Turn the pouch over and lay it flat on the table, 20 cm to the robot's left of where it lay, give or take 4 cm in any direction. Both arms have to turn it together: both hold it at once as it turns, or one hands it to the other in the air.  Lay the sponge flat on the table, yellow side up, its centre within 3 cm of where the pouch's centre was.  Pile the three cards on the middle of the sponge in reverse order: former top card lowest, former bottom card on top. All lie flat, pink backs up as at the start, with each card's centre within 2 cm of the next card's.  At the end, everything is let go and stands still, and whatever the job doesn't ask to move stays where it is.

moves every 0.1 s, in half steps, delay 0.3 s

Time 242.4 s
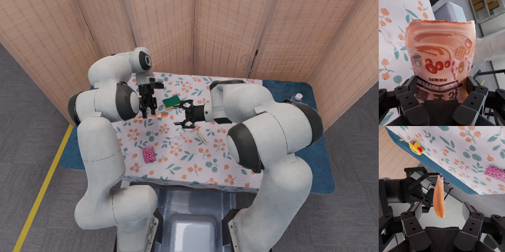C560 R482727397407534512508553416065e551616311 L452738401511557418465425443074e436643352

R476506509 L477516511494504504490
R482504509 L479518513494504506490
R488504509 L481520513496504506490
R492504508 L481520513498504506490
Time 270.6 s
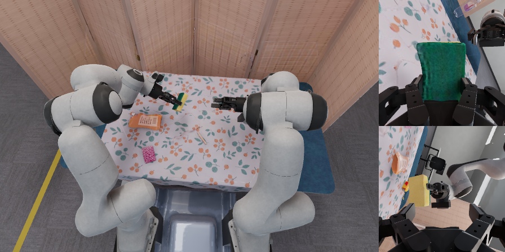C560 R528722413400497507501406467085e569632338 L489738423585550483536422449053e426632340

R446488503500500498500 L527428448491484448490
R446488505 L520438461496488458490
R446486507500502494500 L516444469498490466490
R452484507500504494500 L513448477500492472490
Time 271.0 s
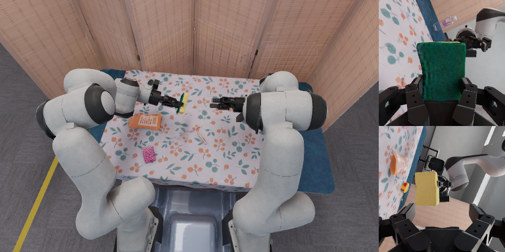C560 R526721413400496505502406467085e568632338 L493732416596526487520410461053e422632338

R458484506500506494500 L511450483503492476490
R466484506500506496500 L509454485503494478490
R470486504500506496500 L507458488505494480490
R478488501500506496500 L505460490505494482490
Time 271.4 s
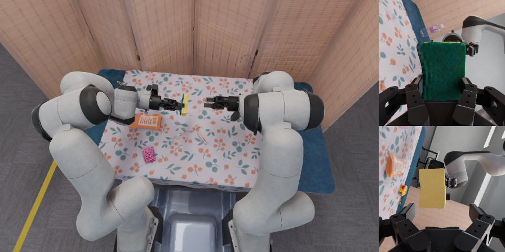C560 R519721413400497503502406467085e566631338 L495728411599513491509406467053e420632337

R478490501500506496500 L504460492505494484490
R478490501500506496500 L504460492505494484490
R476488501500506496500 L504460492505494482490
R480490501500506496500 L504462494507496484490
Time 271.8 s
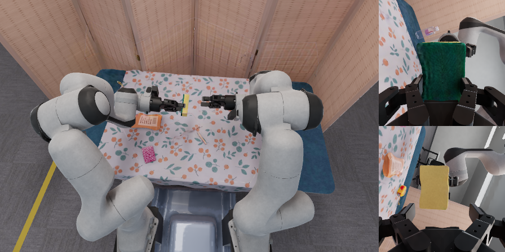C560 R515720414400498503501406467085e565630337 L496727410599507492505405469053e419631336

R484490501500506496500 L502464496509496485490
R490490501500508496500 L500466500509496487490
R492492500500508498500 L500466502509496489490
R494492498500508498500 L500468500509496489490
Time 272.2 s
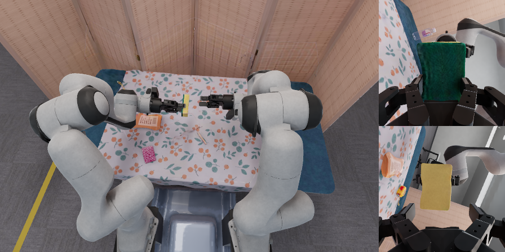C560 R513720414400498503501406467085e564630337 L497726408600504494502404471053e419631336

R494492498500506498500 L502468500509498489490
R494492496500506498500 L502468500509498489490
R494492496500506498500 L502468500509498489490
R494492496500506498500 L500468500509498489490
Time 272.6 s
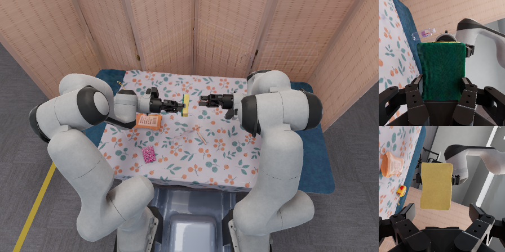C560 R512719414400498503501406467085e564630336 L497726408600504494502404471053e418631336

R482500495498508500500 L500468500509496489490
R471506492496508500500 L500474500508496492490
R453514489494508502500 L500478500506498494490
R445518487494508502500 L500478500506498494490
R445518489494508502500 L500478500506498494490
R460516492496508502500 L500480500506498494490
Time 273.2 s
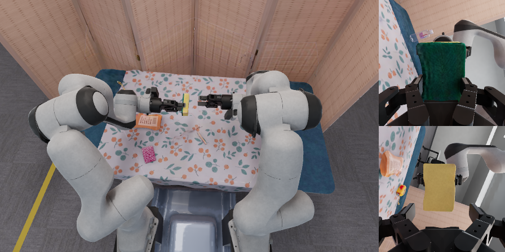C560 R510720414400498504501405468085e564630336 L497724409600502494500405469053e418631336

R468512496498506500500 L500480500506498494490
R474510499500506500500 L500480500506498494490
R478510501 L500480500506498496490
R478508501 L500480500506498496490
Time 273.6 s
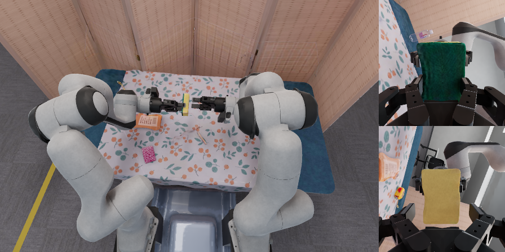C560 R503721413400496506502404470085e561630336 L497724408600502494500405469053e418631336

R478510501 L498482500504498496490
R482510501 L498484498
R482510501 L498486498
R482508501 L500486498
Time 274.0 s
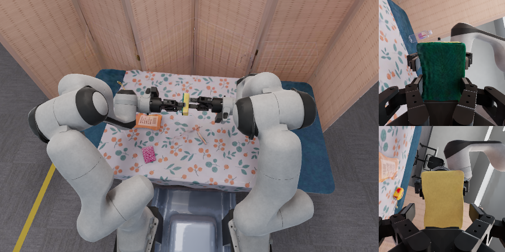C560 R500722413400495507503404471085e560630336 L497724409600501494499405468053e418631336

R484508503 L500486498
R488508503 L500486498
R494508502 L500486498
R496508502 L500486500
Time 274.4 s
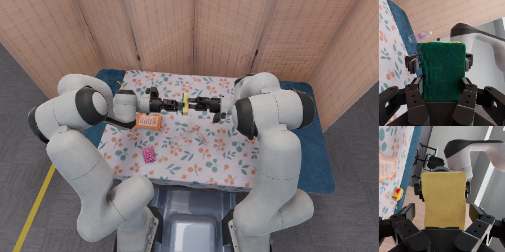C560 R497722413400495507503404471085e560630336 L497723409600501495499405468053e418631336

R498508502 L500490498
R498508502 L500492498
R498508502 L500496498
R496508500 L500496500
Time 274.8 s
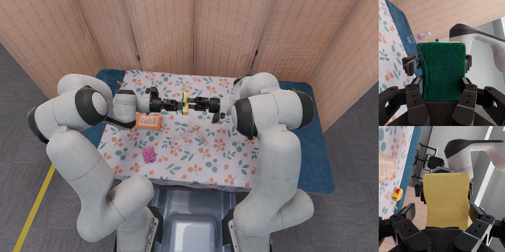C560 R497722412400495507503404471085e559630336 L497722409600500495498405468053e418631335

R498506498
R498504498
R500504498
hold
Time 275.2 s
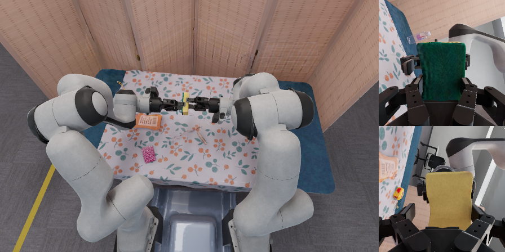C560 R496722413400496508502404471085e559630336 L497722408600500495498405468053e418631335

R500496498504500498500
R500490498506498496500
R500484500508496494500
R502476500508494492500
R502478498508494492500
R502482496506494494500
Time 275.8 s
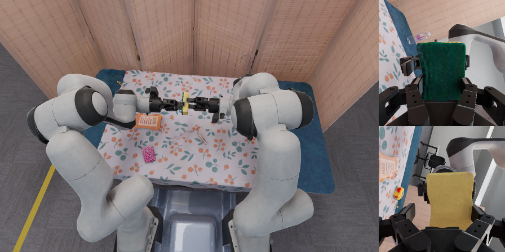C560 R496722413400496509502404471085e559630336 L497722409600500495498406467053e418631335

R502486496504494494500 L502504498
R500488494504494496500 L502504498
R502492494502494496500 L500504498
R502492494502494496500 L498504500
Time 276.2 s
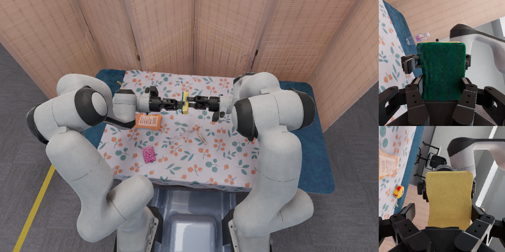C560 R496721414400497508500405469085e559629335 L497721409600499495498406467053e418630335

R504492494502494496500 L498504502
R504492496502494496500 L498504502
R504492496502494496500 L496504502
R504492496502494496500 L496504502
R504492494502494496500 L496504504
R504494494502494496500 L496504504
R504492496 L496504504
R504494496 L496502504
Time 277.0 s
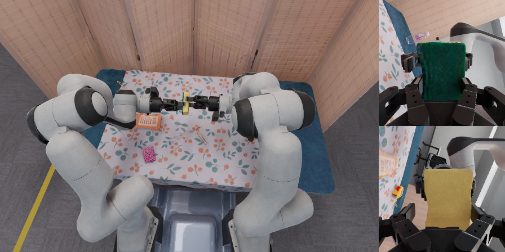C560 R496720414400497508500405468085e559629334 L497721408600499495497406467053e418630335

R504494498 L496504504
R504494498 L496504504
R504492496502498496460 L496504504
R504488494502498496460 L496504504
R504488494500498498460 L496504504
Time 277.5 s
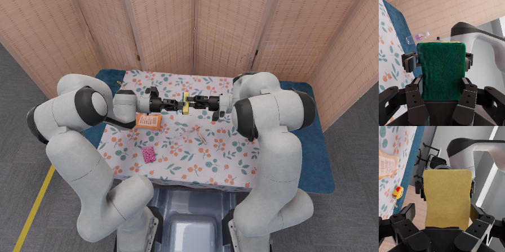C560 R496720413400498507500405468085e559628334 L497721408600499495497406467053e418630335

R504490492500496498460 L498504504
R504496492500498498467 L500502502
R504498492498498498477
R504498492498498498477
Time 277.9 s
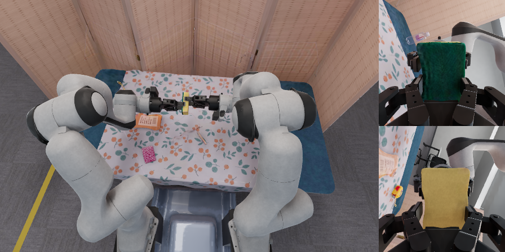C560 R496719414400498507500406467058e559628334 L497722408600499496498406467053e418630335

R504498492498498498477
R504498492
R504498492
R504498492
R502498492
R502498492
R500500494
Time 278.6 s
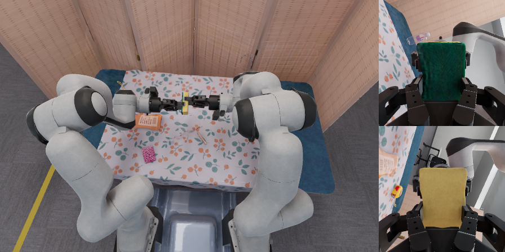C560 R496719414400498507500406467053e559628333 L496722408600499496498406467053e418630335

R498500494
R496500494 L496500502
R496500494 L496500502
R496500494 L496500502
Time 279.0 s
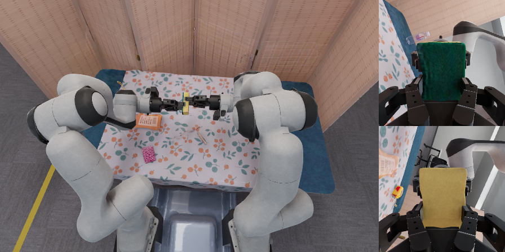C560 R497719413400499507499405467053e559627333 L497722408600499495498406467053e418630335

R496500494 L496500504500500500532
R496500496 L496500504500500500532
R496498496 L496500504500500500532
L496500504500500500524
R502494504 L496502506500498500515
R504494504 L494504506500498502506
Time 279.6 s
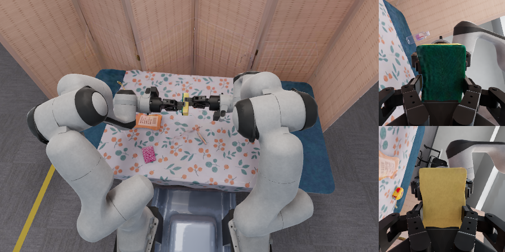C560 R496719412400499506499405468053e559627333 L497722408600499495497406467066e418630335

R506494508 L496504504
R507494510 L498506502
R507494510 L498506500
R507496512 L498506500
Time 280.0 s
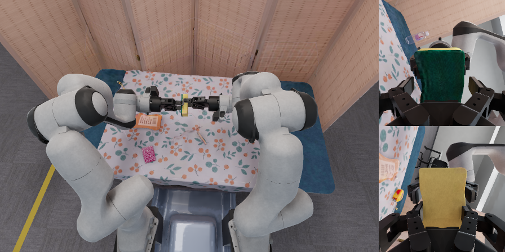C560 R496719411400500505499405468053e559627332 L497721408600499494497406466085e418630335

R507496510 L498506500
R507496510 L498506500
R507496510 L498506500
R507496510 L488506501
R507496510 L478504501
R507496510 L450504501498498502500
R505496510 L426502500496498504500
R503500510502500498490 L406502497495498510500
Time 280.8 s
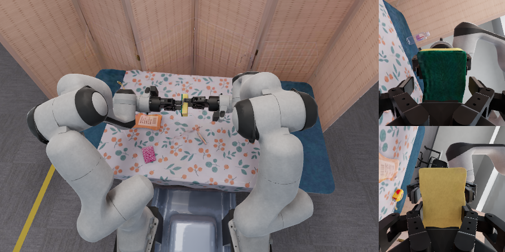C560 R496719411400500505499405468053e559627332 L496722409600500495498406466085e418630335

R498502508502498496490 L396500494493496514500
R496506506504498494490 L403498491493496514500
R492514506503496486490 L407498487489494521500
R490524505505494478490 L411502483487494525500
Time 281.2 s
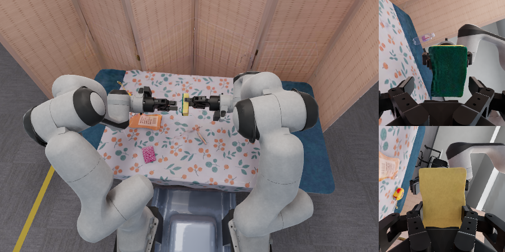C560 R497719412400500506498405468053e559627332 L486724410600504498503406467085e416630333

R488528505504494472490 L417504478488494529500
R482534505506492464490 L415508477486490535500
R478540505506490458490 L412514475484488539500
R480536505504490462490 L427512476486488535500
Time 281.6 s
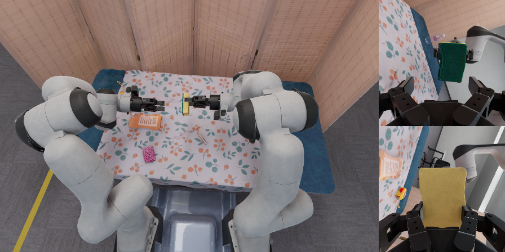C560 R497720413400504505494406467053e559626332 L471725410599514502514406471085e416627329

R478540507506490458490 L435512476486488537500
R480546509505488452490 L439514475484486541500
R481552511507488446490 L451514477481484547500
R479552511509488443490 L459512476481482551500
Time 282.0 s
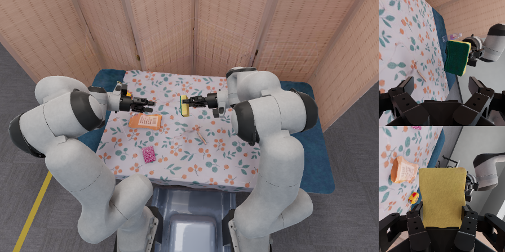C560 R495725414402521502480409464053e557625330 L458727409595532506532408477085e419622323

R479552513509488443490 L469508478481482553500
R479554511509488443490 L475506477481482553500
R481554513509488443490 L477508475481482553500
R483556513509488443490 L475508475481480553500
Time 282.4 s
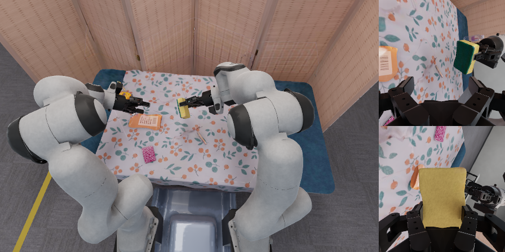C560 R493731415410544498460418459053e554624327 L449729409585552510553416487085e425617317

R483556515509488443490 L473510475481480553500
R483558517509488443490 L471512476481480553500
R481562521511488443490 L471512476481480551500
R481566523511488441490 L471512478483480551500
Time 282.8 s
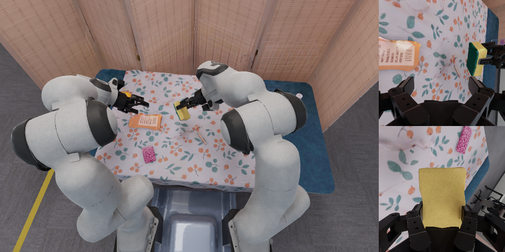C560 R490738415426567495442433453053e549624325 L445730409567573512574433499085e434613310

R481570525511488441490 L471512480483480551500
R479570527511488441490 L473514479483480551500
R480570529511490443490 L473514481483478551500
R480568531511490443490 L473514481483478551500
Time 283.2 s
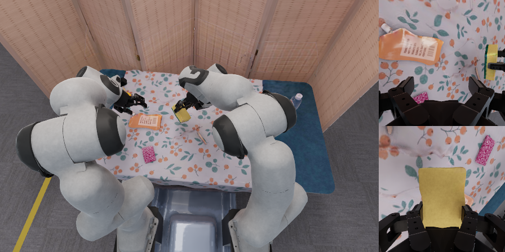C560 R489744415447585494430453447053e543625324 L439730407544589511588455511085e440610305

R482568531513490443490 L475512483485480547500
R482568531513488445490 L477512485486482543500
R482570529511490453490 L483510487490486533500
R483574527510492461490 L489510489493490524500
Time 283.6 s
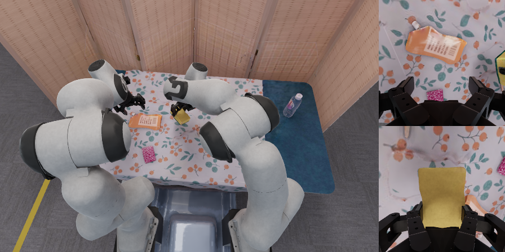C560 R487751416472596495423475441053e534630324 L434731406519598506595480522085e443610303

R489574525507494474490 L495508490497492514500
R495568522505496482490 L498508492498496506500
R497560522505496488490 L502508492
R497542520506496492490 L502508492
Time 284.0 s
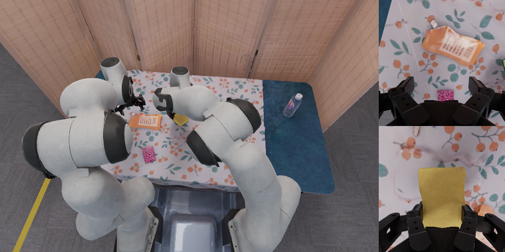C560 R484759418492600498422493438053e525636324 L431732405502600502596498529085e444610303

R495536518506496494490 L502508492
R493532516506496494490 L502508492
R493532514504498496490 L502508492
R493536514504498496490 L502508492
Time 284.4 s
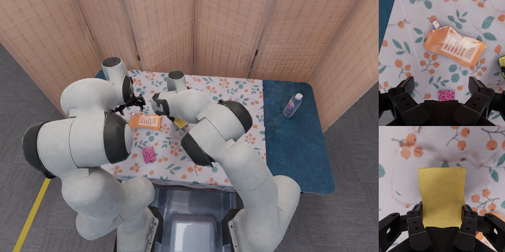C560 R485766419497600498422496437053e521641326 L431732405501600502596499530085e444610303

R491534513504498496490 L502506494
R491534513 L502504496
R489534513
R489530513
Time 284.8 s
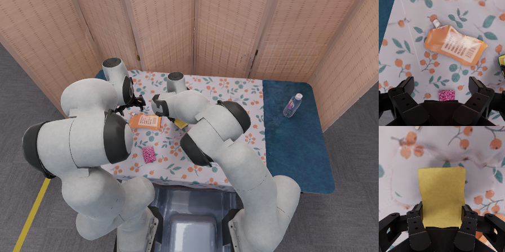C560 R485768419498600498422497437053e521642326 L431732405501600501595499530085e444610303

R487526511
R487522511
R487518511
R487518511
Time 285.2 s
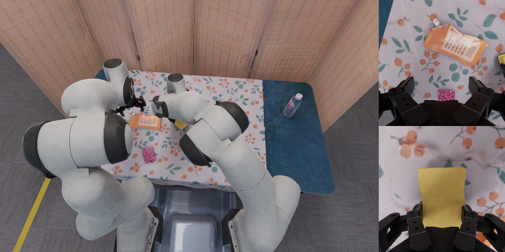C560 R486770419499600498422498437053e520644327 L431733404500600501595499530085e444610303

R487518511
R486518509
R486518509
R488518509
R490516507
R490514507
R492512506
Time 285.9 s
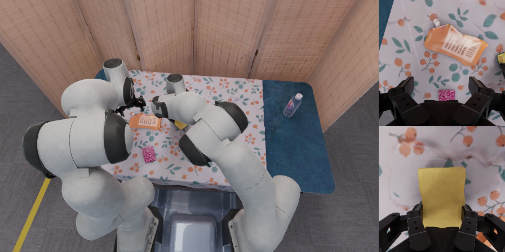C560 R485771420499600499423499437053e519644327 L431733404500600501595499530085e444610303

R492512506
R492512506
R492512506
R492512506
R492510504
R494508504
R496504502
hold
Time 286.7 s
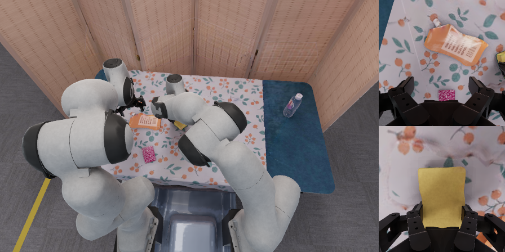C560 R485772420499600500423499436053e519645328 L431733404500600501595499530085e444610303

hold
hold
hold
R502500500500500500532
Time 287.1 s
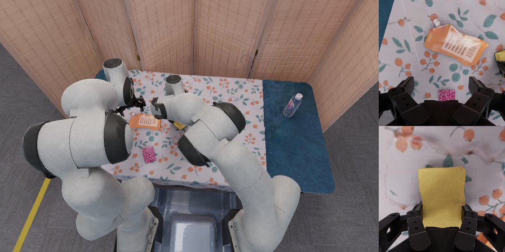C560 R484773420500600500423500436053e518646328 L431733404500600501595500530085e444610303

R502500500500500500532
R502500500500500500532
R500500500500500500524
R500498500500498500515
R500498498500498500506
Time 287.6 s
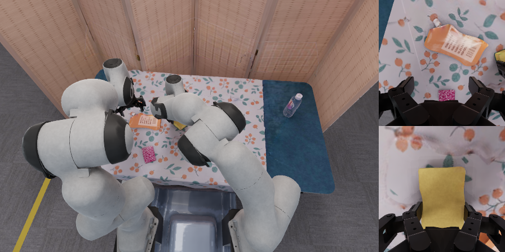C560 R484773421499600500423499436066e519646328 L431733404500600501595500530085e444610303

hold
hold
hold
hold
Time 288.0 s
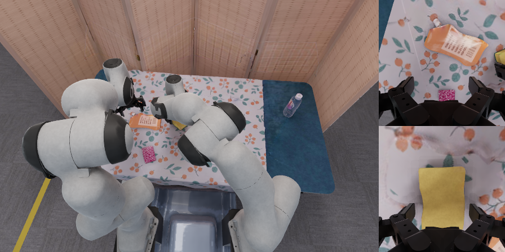C560 R484773421499600500423499436085e519646328 L431733404500600501595500530085e444610302

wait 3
R502488500 L504504492
R502478500 L507510484
R506450500 L518524461
R510426497 L529536442
R512432495 L527530450
R529430488 L533534442
R545436484 L537534438
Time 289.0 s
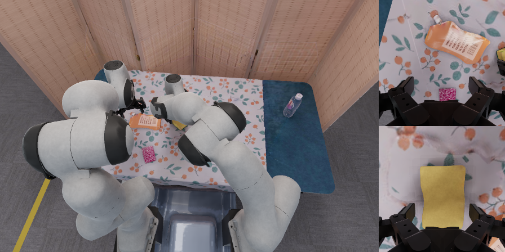C560 R484771421500600501424500435085e519645328 L432735402500600500595500530085e445610302

R559438479494504498500 L540540430
R577444478494502498500 L544544424
R591450477494502500500 L544544422
R601456474494500500500 L544544422
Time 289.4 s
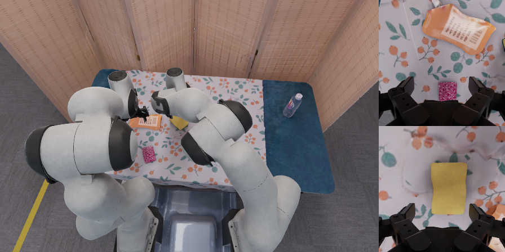C560 R486762424499600503424501435085e522641326 L435741393499600500595501530085e447609299

R607460474494500500500 L540544426
R607462474494498500500 L536544430
R605464474 L534544434
R577472474 L528532454
